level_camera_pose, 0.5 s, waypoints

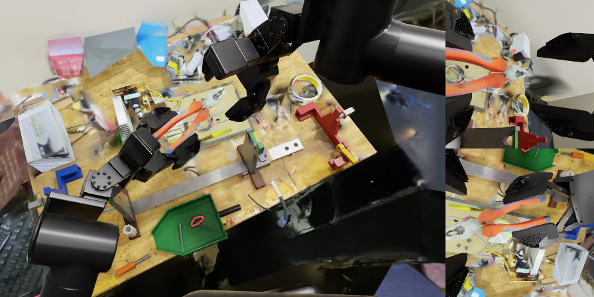R -15 577 372, -51 86 1, -49 -30 82, 77. L -84 632 337, 54 40 74, 68 31 -66, 55. Camera 823, 0 91 41, 100 0 0
R496644343449586501451470582077 L479658334554540574568531434055

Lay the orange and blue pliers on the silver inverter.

R497656349448585504475480595071 L456656331534548581586520452015
